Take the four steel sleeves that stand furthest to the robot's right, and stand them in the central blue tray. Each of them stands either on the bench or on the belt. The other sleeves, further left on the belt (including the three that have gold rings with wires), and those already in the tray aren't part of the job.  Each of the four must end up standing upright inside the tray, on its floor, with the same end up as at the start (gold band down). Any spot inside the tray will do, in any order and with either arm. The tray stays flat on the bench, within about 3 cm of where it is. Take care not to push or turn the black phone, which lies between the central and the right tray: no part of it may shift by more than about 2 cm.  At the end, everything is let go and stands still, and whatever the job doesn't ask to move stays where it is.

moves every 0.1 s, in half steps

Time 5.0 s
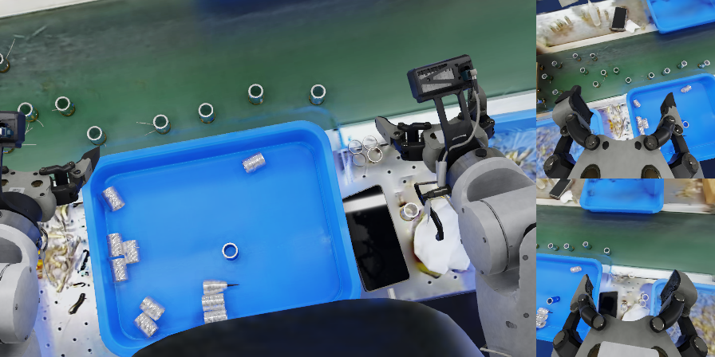C577 R544713327476560576596501529121e574705209 L424706310500559581600502499121e430701188

R502524502494496497480
R506546505488492495480
R509562507482488494464
R511566509483488492475
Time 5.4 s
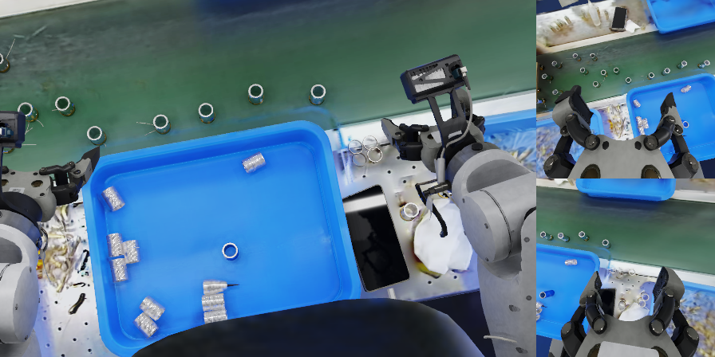C577 R544722328473567569593501535087e576705211 L424706310500559581600502499121e430701188

R513568509483488492462
R509564507483488492475
R507540507490494495485
R503532506492494495493
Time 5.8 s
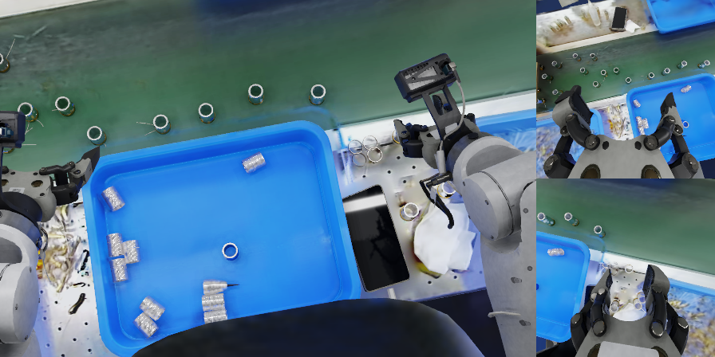C577 R546733329472575560591501541055e578704216 L424706310500559581600502499121e430701188

R504536504490492495495
R506536505490492495500
R504520502494496497500
R502516502496498498500
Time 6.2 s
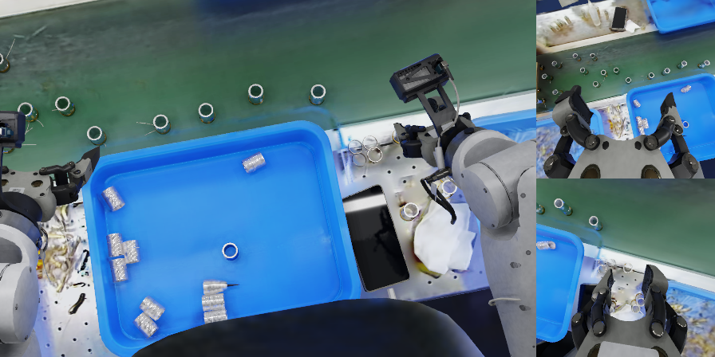C577 R547739329472578555589501545051e579704219 L424706310500559581600502499121e430701188

R502518502496496496500
R502518502496496496500e513494511
R502516502496496498500
R502510502
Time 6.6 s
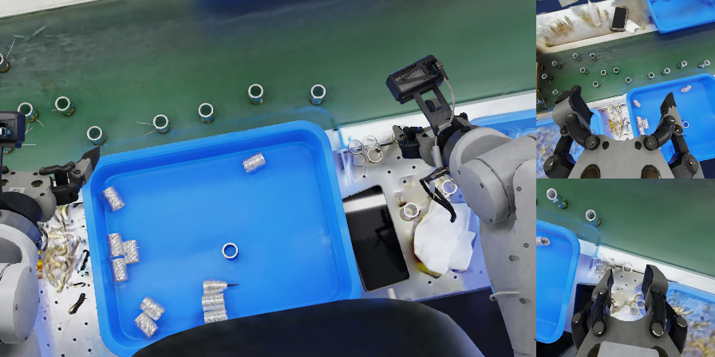C577 R547742329472580553588500547051e580703220 L424706310500559581600502499121e430701188

R502508502
R502510502498498498500
R502514502496496498500
R502510502
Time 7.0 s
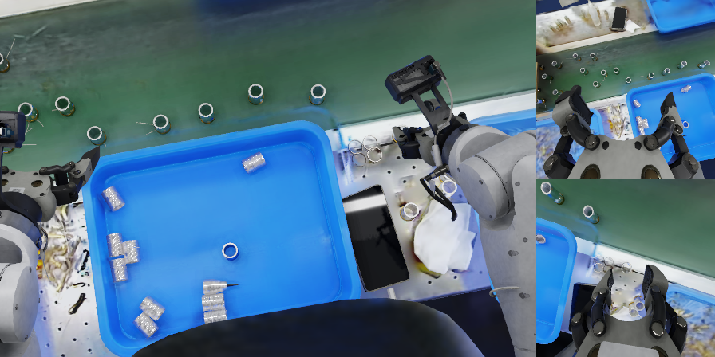C577 R547744330472581551588500548051e581703221 L424706310500559581600502499121e430701188

R502504500
hold
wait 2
R494522499
R490544497
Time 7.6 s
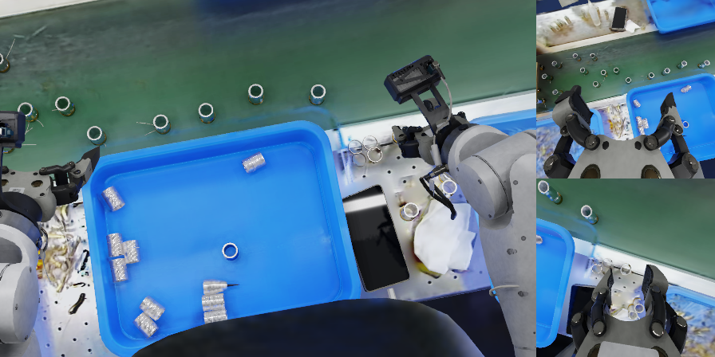C577 R547746330472581552588500548051e581703222 L424706310500559581600502499121e430701188

R491558493
R495558493
R498542496
R498530496
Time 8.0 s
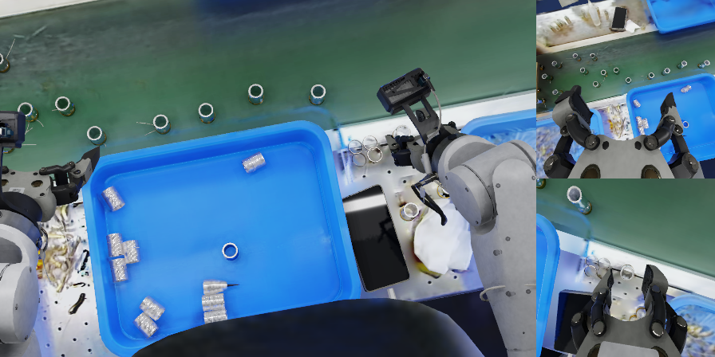C577 R546755330472581551588500548051e580703221 L424706310500559581600502499121e430701188

R498514498498500500460
R498508498498500500460
R498502498500500500462
R496500500500500500477
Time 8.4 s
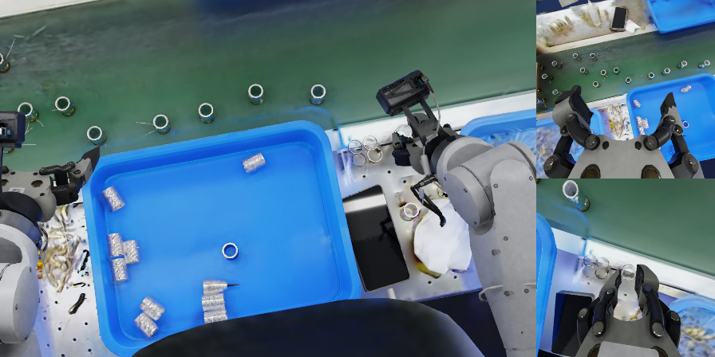C577 R547757330472582551588500548024e580703221 L424706310500559581600502499121e430701188

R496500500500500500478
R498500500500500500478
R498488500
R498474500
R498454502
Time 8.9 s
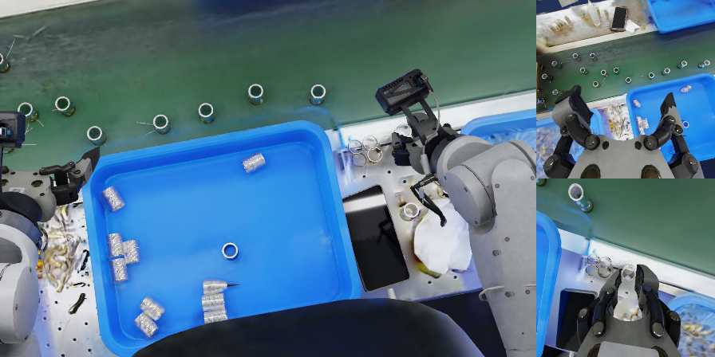C577 R546754329472582550587500549024e580703221 L424706310500559581600502499121e430701188

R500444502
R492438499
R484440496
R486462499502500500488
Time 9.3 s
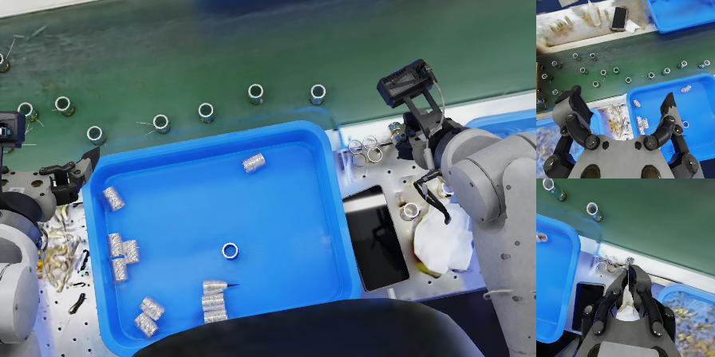C577 R545743328472582550588500548000e580703221 L424706310500559581600502499121e430701188

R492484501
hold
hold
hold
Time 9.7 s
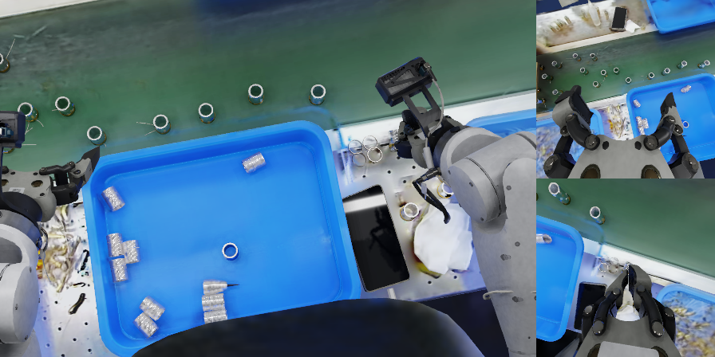C577 R544742328472582551587500548000e580703221 L424706310500559581600502499121e430701188

R498500500500500500540
R498500500500500500540
R500500500500500500540
R500500500500500500521
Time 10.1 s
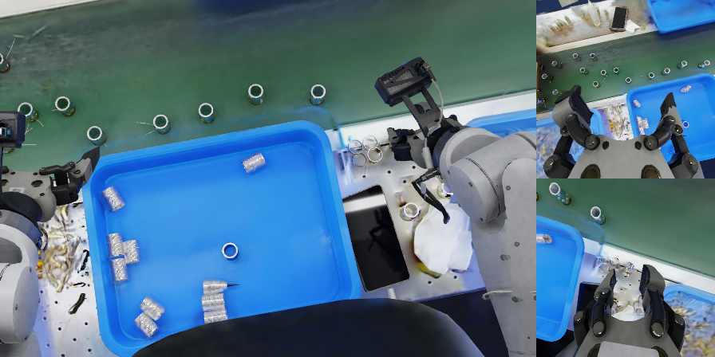C577 R544742328472582550587500549045e580703221 L424706310500559581600502499121e430701188

R500500500500500500508
hold
hold
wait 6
R500506500486508495493
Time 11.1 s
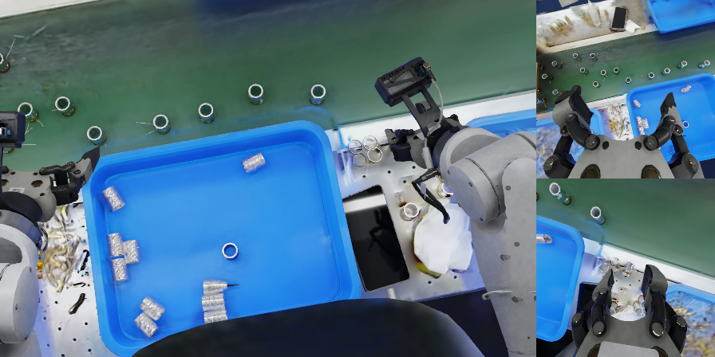C577 R544743328474583549588500547049e579703222 L424706310500559581600502499121e430701188

R502512500475514487493
R495510508473514487495
R495510510473514487500
R497510508473516489500e491482569
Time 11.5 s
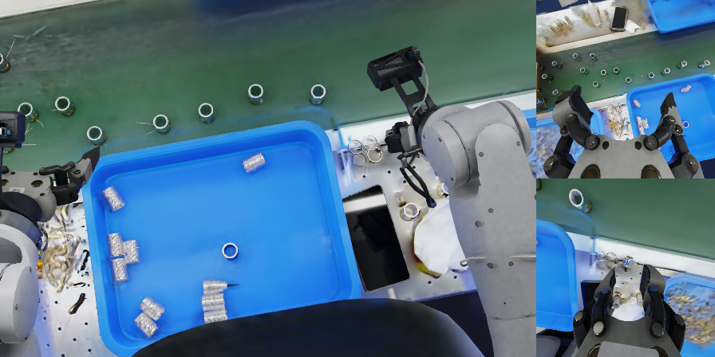C577 R545746327486593533593500537043e576701234 L424706310500559581600502499121e430701188

R495510508471516489500e555452590
R505512507471514487500
R525512511472512483500
R527510511471514485500e546410601
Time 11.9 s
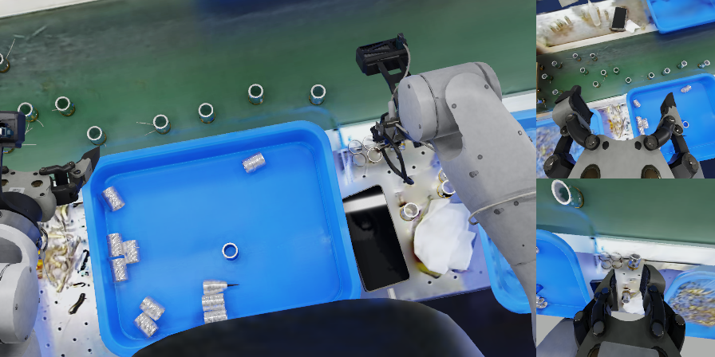C577 R542749326493599512596504527043e585690251 L424706310500559581600502499121e430701188

R521508512471516485500e519414594
R523508514471516485500
R517508512471516489500
R509508509471516491500
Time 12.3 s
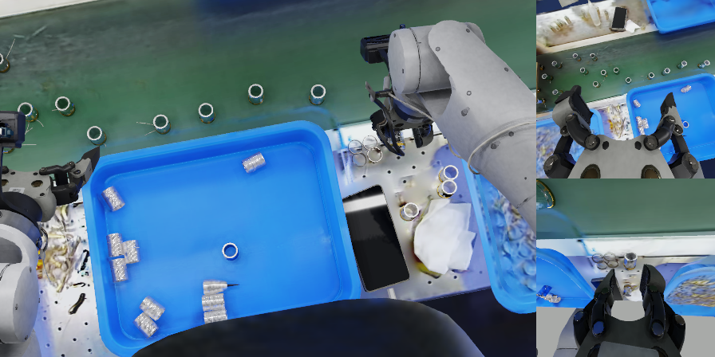C577 R544752326500599490599502516043e583676267 L424706310500559581600502499121e430701188

R505508509471516493500
R505522509482510494500
R505538509496502496500
R500538500
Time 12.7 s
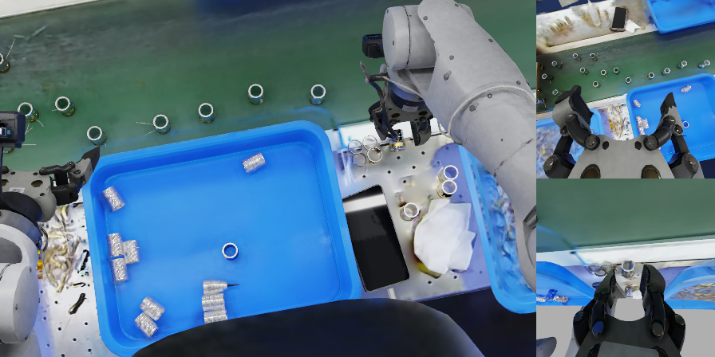C577 R545757328502598480599500510043e575671273 L424706310500559581600502499121e430701188

R500528496e487492507
R500514498498500500460e495488508
R510502505500500496460
R506500505500500498470
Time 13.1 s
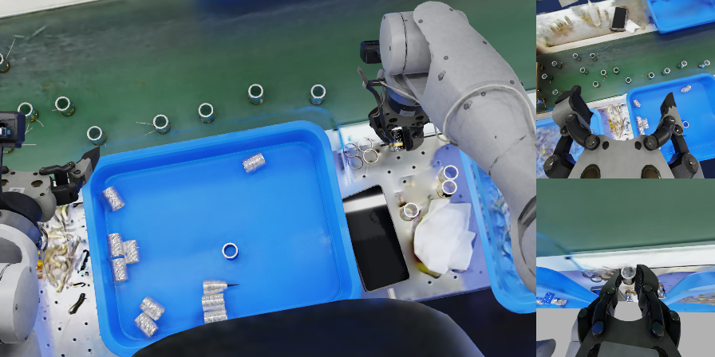C577 R545760327502598479599500510023e573670274 L424706310500559581600502499121e430701188

R502500502500500500478
R502500502502500500478
R502500502502500500478
R504488500
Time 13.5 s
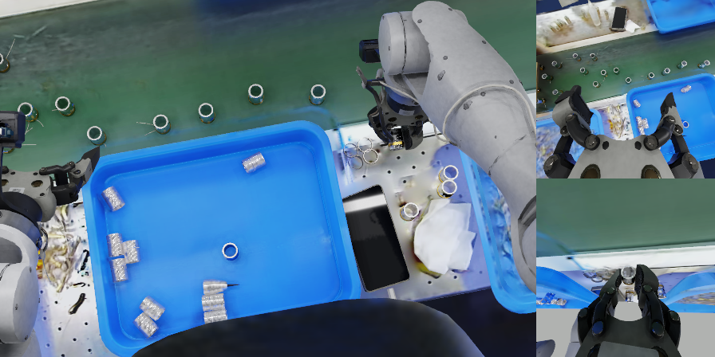C577 R544759327502598480599500511023e574670274 L424706310500559581600502499121e430701188

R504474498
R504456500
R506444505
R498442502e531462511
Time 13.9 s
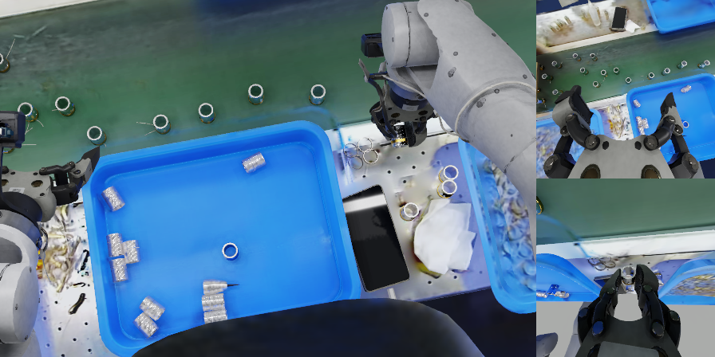C577 R544751326501598479599501510016e578667274 L424706310500559581600502499121e430701188

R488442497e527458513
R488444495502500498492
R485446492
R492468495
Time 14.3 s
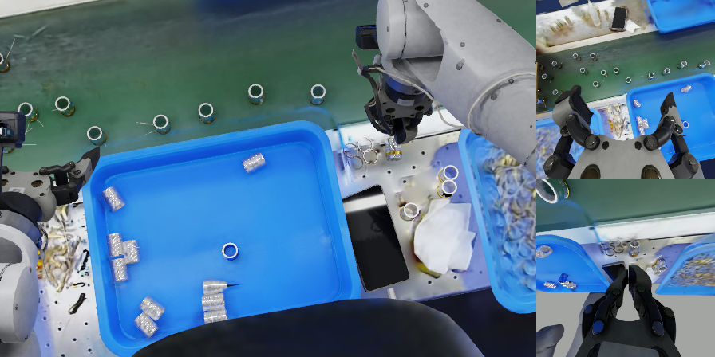C577 R540741325501598479599501510000e583661276 L424706310500559581600502499121e430701188

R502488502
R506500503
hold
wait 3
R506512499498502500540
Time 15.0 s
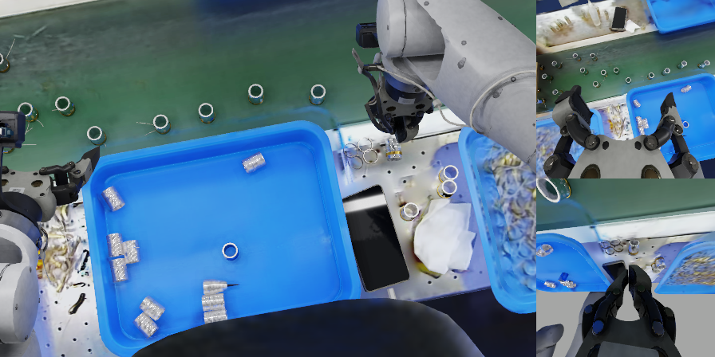C577 R541741325502598480600500510005e583660276 L424706310500559581600502499121e430701188

R512524497496502500540
R513534493496502500531
R509536491496502500511e491496505
R507536493494502499500e487492507
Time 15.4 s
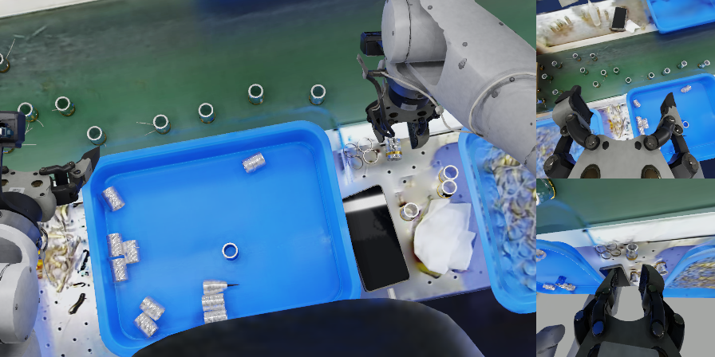C577 R542747324501597477600501508040e582661276 L424706310500559581600502499121e430701188

R512532499
R506532501498502498500
R500534496496502500500
R498534496
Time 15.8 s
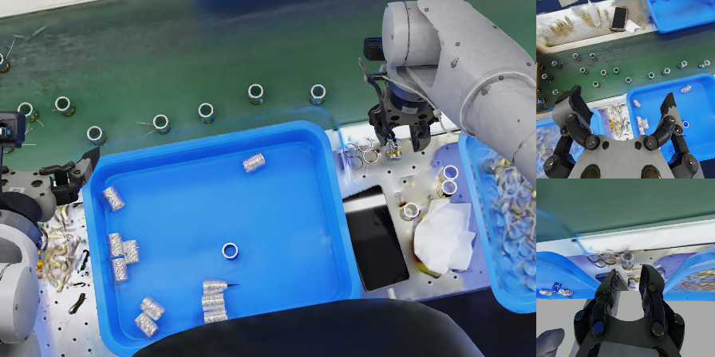C577 R544753324502597475600500507040e578662277 L424706310500559581600502499121e430701188

R498530496
R498526496e483498504
R498520496e485492507
R504512502
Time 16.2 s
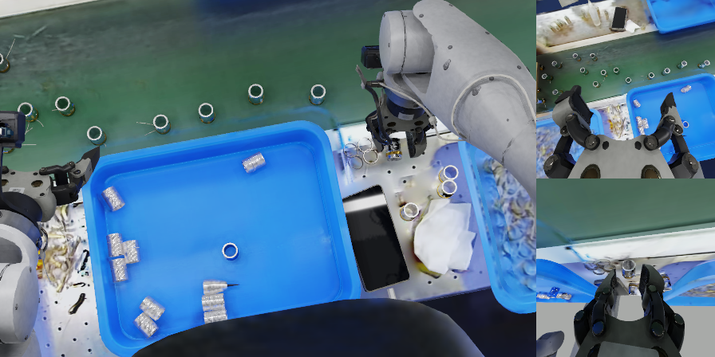C577 R544757323501597474600500506040e575663277 L424706310500559581600502499121e430701188

R500512502
R498514500
R498512498
R498510498
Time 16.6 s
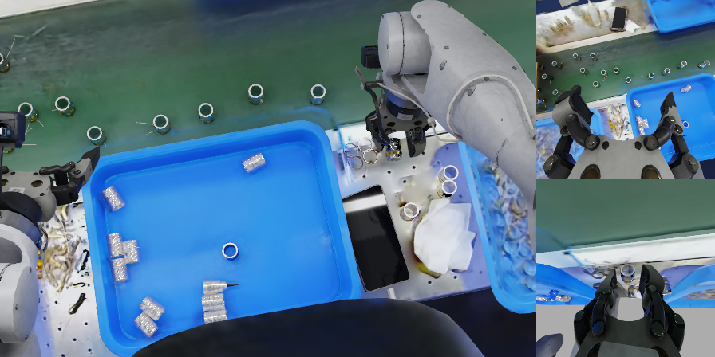C577 R544759324502597475600500507040e574663278 L424706310500559581600502499121e430701188

R498510498
R498508496498500500460
R498504496498500500460e496494504
R498502496500500500473e500492504
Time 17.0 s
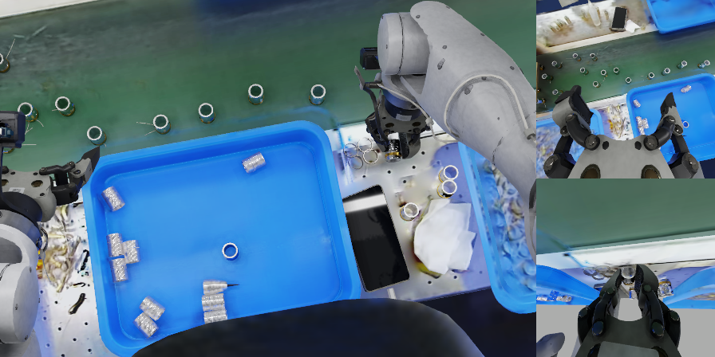C577 R543760324501597474600501506023e572663278 L424706310500559581600502499121e430701188

R502502500500498498479
R502502500500500500479
R502502500500500500479
hold
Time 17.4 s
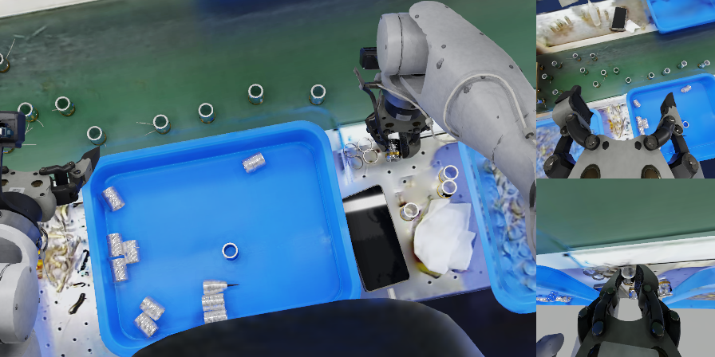C577 R543760324501597474600500506023e573662278 L424706310500559581600502499121e430701188

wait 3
R502492498
R502482498
R500468500
R498458502
